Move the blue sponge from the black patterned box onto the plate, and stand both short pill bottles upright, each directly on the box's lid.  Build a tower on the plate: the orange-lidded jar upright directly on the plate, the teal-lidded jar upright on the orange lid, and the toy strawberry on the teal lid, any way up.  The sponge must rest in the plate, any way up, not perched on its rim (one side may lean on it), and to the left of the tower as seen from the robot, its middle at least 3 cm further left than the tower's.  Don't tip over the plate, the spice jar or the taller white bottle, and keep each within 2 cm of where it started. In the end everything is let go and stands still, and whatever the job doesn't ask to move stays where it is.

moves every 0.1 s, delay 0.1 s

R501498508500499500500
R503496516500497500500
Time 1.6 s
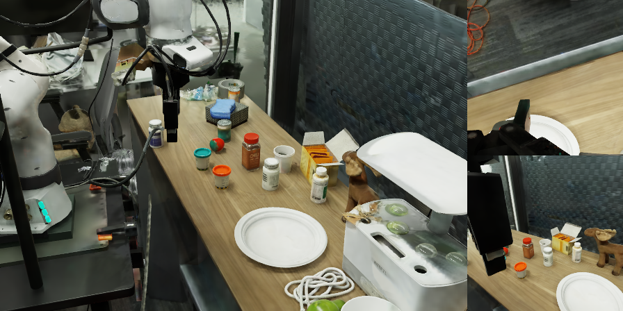C530 R466621479497600505491495599083e352528495

R505497530500494500500
R507499542500491500500
R506501545500491500500
R506504546500490500500
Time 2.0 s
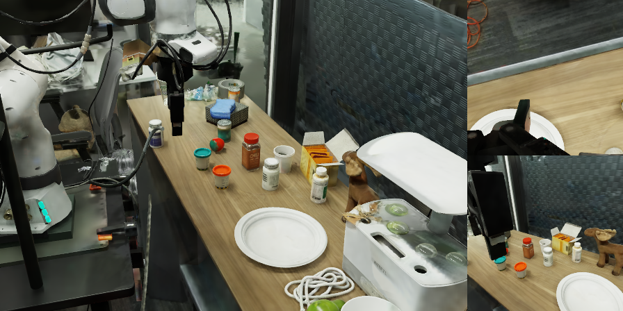C530 R468620489497600504482495598083e352528494

R507506546501490499500
R508508548501490499500
R508507537501493499500
R508508537501492499500
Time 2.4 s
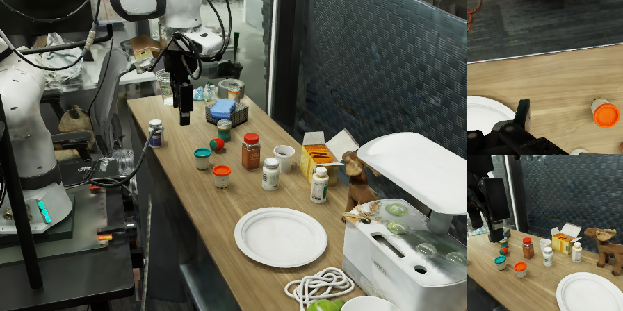C530 R469621503496600503471495596083e354528494

R509509539501492498500
R510510545501490498500
R509508537500492499500
R509509538500491499500
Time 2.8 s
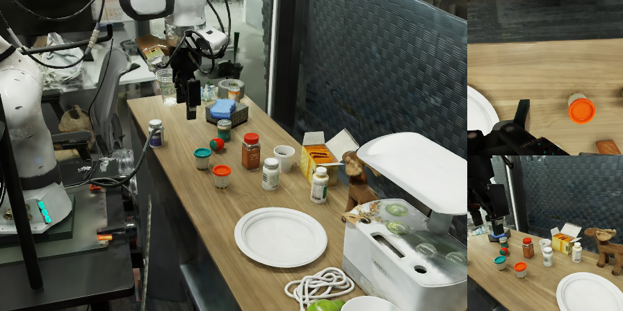C530 R471624514496600503462496592083e358527494

R510509540501491499500
R512509545501490499500
R511506537501492499500
R512507538501491499500
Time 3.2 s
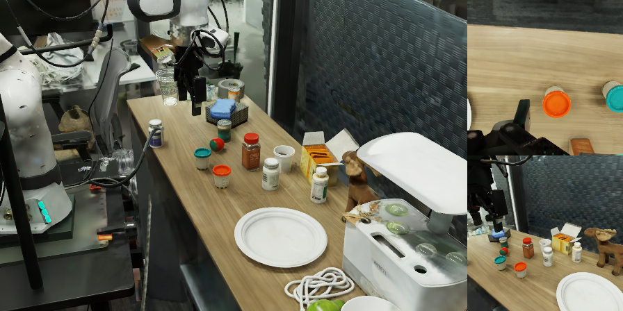C530 R472627525497600502453497588083e362526496

R513507540501490499500
R514508546501489499500
R513507538501491499500
R513508539501490500500
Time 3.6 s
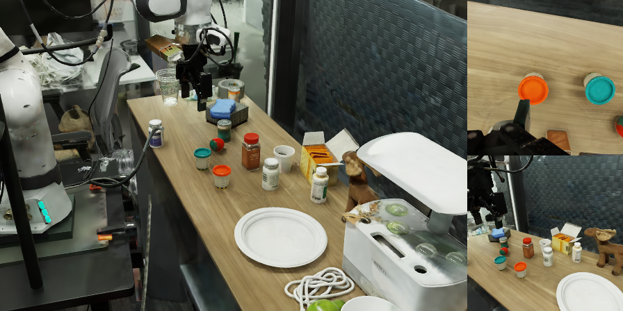C530 R473629537497600501446498584083e367525498

R514508541502490500500
R514509546502488500500
R513507538502490500500
R513509540501490500500
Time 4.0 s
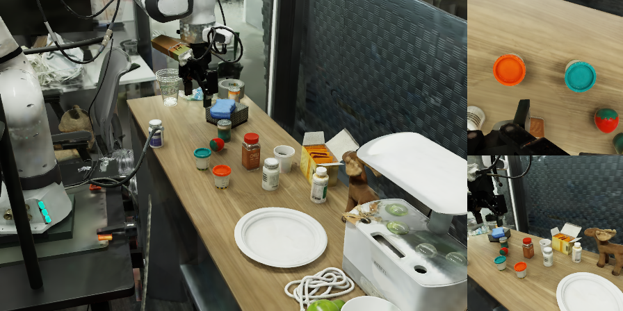C530 R475632548497600501438498578083e374524501

R514509542501489499500
R514510547501488499500
R512509539501490500500
R513510540501490500500
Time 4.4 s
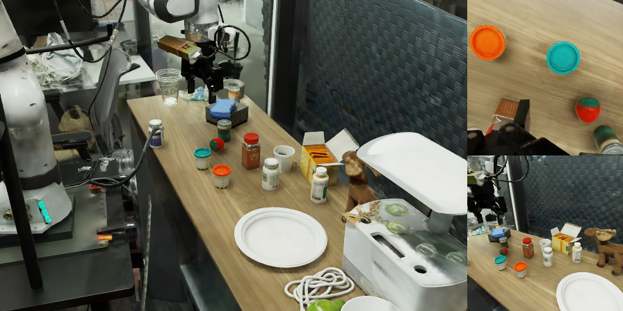C530 R477635559498600500430499572083e380525505

R514510542502489500500
R515511547502488500500
R512509539502490500500
R512510541501490500500
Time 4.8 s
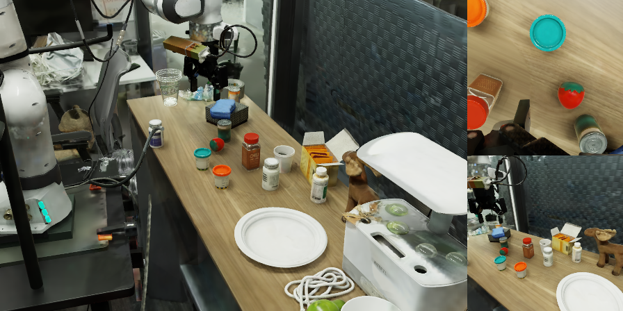C530 R479638571498600500424499565083e387526510

R513511543501489500500
R514512547501488499500
R513511539501490499500
R514512539500490499500
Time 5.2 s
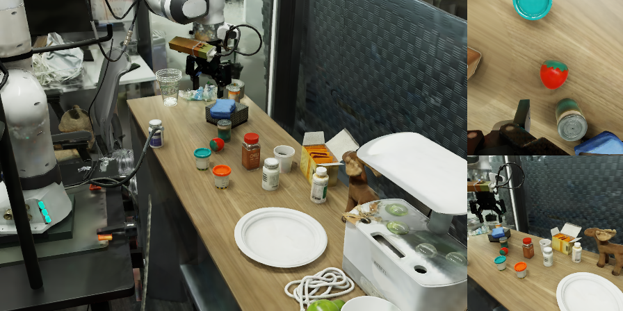C530 R480641583498600501418498557083e394528516

R516513540500489499500
R517514545500487499500
R515512538500489499500
R515513539500489499500
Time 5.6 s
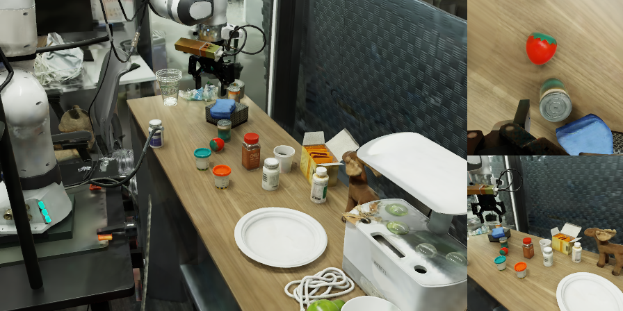C530 R482645594498600500413498549083e400531521

R516514541500489499500
R516515545500487498500
R514513538500490498500
R514515539500489499500
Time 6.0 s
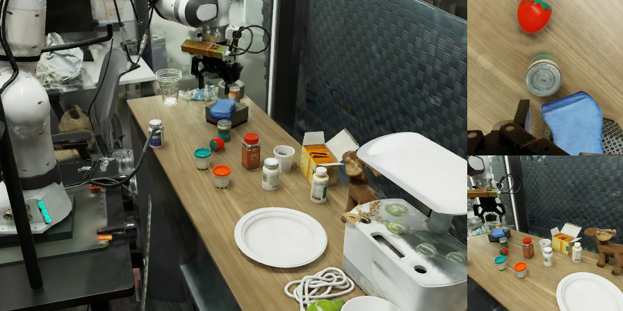C530 R484648605499600500409499541083e406535527

R515516539500489499500
R515516540500489499500
R513514533500491499500
R512514529500492499500
